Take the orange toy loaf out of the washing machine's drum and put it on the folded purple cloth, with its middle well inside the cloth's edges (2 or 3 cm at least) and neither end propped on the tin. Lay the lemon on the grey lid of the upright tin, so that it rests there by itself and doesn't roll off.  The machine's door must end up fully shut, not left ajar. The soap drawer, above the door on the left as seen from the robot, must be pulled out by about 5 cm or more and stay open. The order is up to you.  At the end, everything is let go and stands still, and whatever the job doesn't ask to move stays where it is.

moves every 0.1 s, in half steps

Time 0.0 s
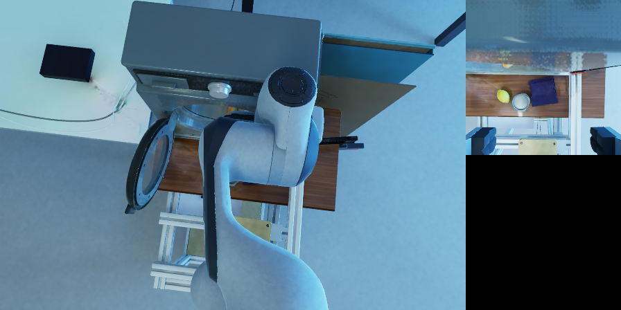C579 R520683295500600498599500490078e507595182

R485516509511502490476
R470532518523504482476
R457550523532506473491
R453562518536506468510
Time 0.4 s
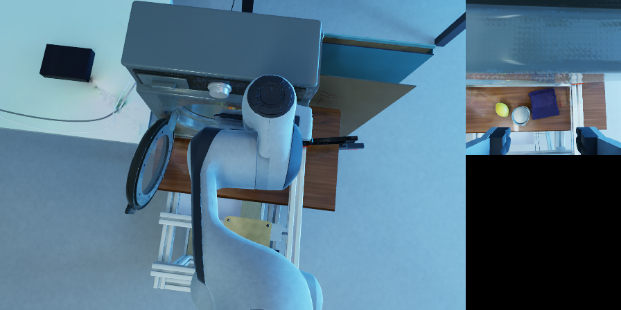C579 R515687299507599510599494487054e505595182

R454566519537504466500
R458568521537504466500
R463572525536502468500
R464578532533502469500
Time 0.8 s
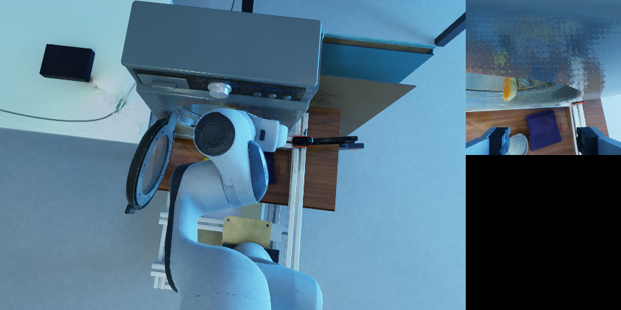C579 R507695303524592531596480483055e497595184

R473566527523502477500
R472572529517500486500
R469574535516496489500
R466578537515496491500
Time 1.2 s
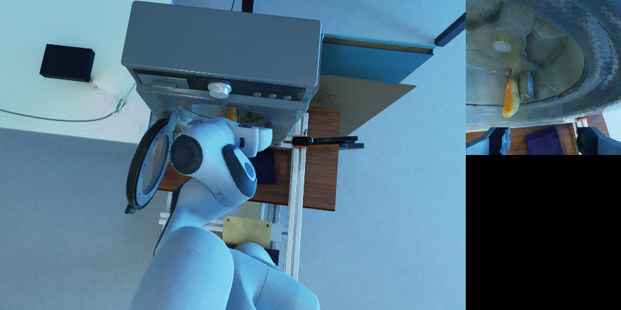C579 R502704307534584542594472480055e484596196

R468588538510494498500
R471590542505492502500
R475584541504492506500
R484562532501494507500
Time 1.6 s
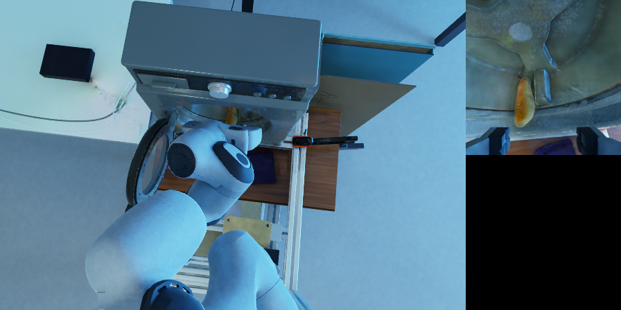C579 R498718312532582547595473482055e469600213

R490550528499494506500
R494540524500494504500
R496538520502494505500
R499536517501494503500
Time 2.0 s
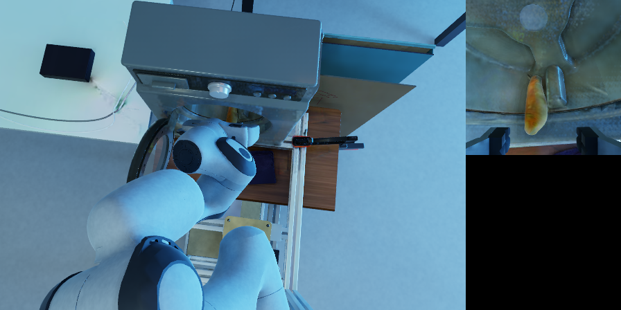C579 R496724315527584548596477485055e465603224

R502530514501496503500
R501526513
R499522513502496501500e468532532
R500522511
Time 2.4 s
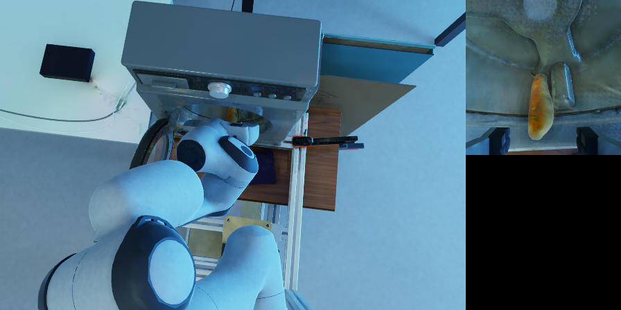C579 R495728316524584548597479487055e462606229

R501522512502496501500
R504522511
R503516508
R504512506
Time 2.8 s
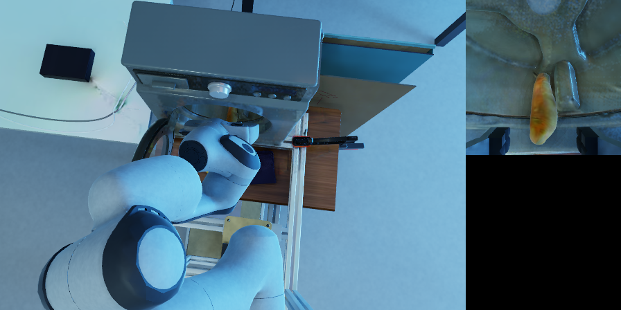C579 R495730317524584549597480488055e460609232

R502506505
R501506503
R501506503
R501506503
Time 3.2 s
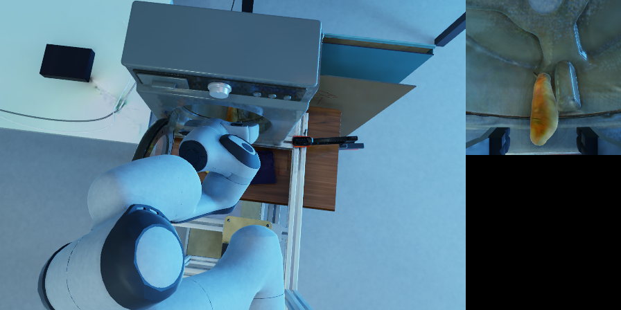C579 R495730317523584549597480488055e459610232

R503504503
R503502503
hold
hold
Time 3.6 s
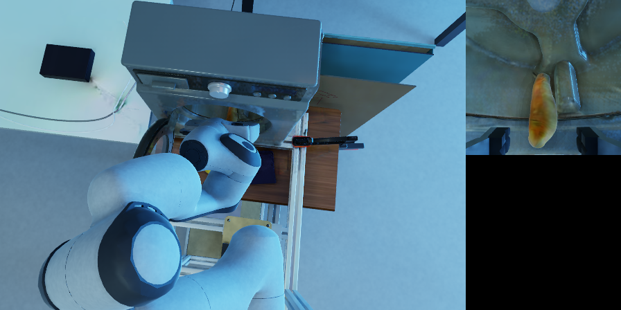C579 R496730318524584549597479488055e458611233

hold
hold
hold
R503514508498500499495
R507528514499500497495
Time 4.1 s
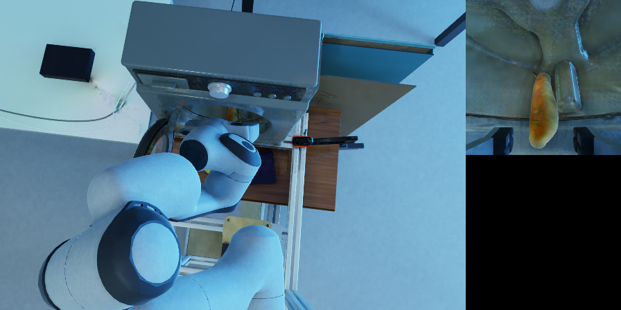C579 R496731318524584549597479488048e458612234

R512540523
R518546530500500496500
R518538528
R514530524
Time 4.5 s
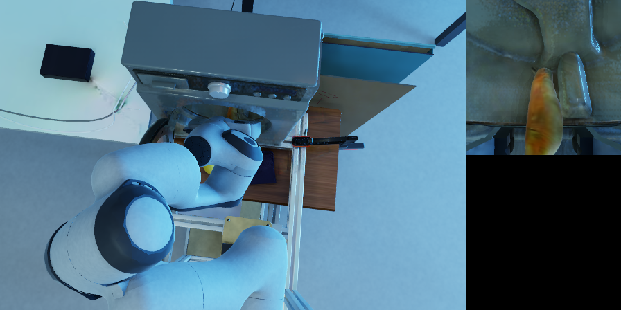C579 R498738321524584548597478489048e455617241

R508516517
R501506512
R499500508503502499495
R498496505503502499495
